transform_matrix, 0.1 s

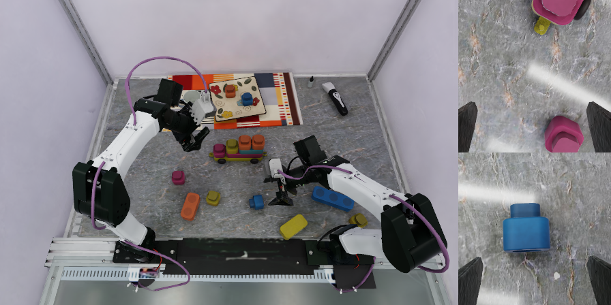R 171 -89 91, -12 84 -52, 99 14 0, 74. L 338 153 154, 28 -50 -82, -88 -47 -2, 75. Camera -167 8 951, 49 3 -87, 1 -100 -3
right matrix: -0.078 0.990 -0.121 0.171 0.519 0.144 0.843 -0.089 0.851 0.003 -0.525 0.091; gripper: 0.074
left matrix: 0.381 -0.881 0.281 0.338 -0.728 -0.473 -0.495 0.153 0.569 -0.016 -0.822 0.154; gripper: 0.075

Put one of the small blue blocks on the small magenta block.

right matrix: -0.080 0.987 -0.140 0.165 0.501 0.161 0.850 -0.086 0.862 -0.002 -0.507 0.092
left matrix: 0.411 -0.863 0.293 0.330 -0.710 -0.505 -0.492 0.162 0.572 -0.006 -0.820 0.159
